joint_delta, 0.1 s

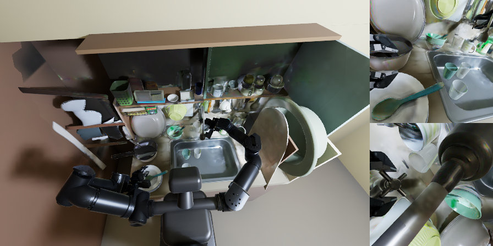R joints -97 -46 110 -72 29 -21 8, 679 -199 350, 68 50 -54, 3 72 70, 48. L joints 8 138 -46 -154 21 3 39, 293 275 292, 73 -39 -56, -62 -5 -78, 35. Camera -126 0 1343, 63 -3 -78, -7 -100 -1

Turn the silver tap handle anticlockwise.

R500500501500500500500486 L500500500500500500500499
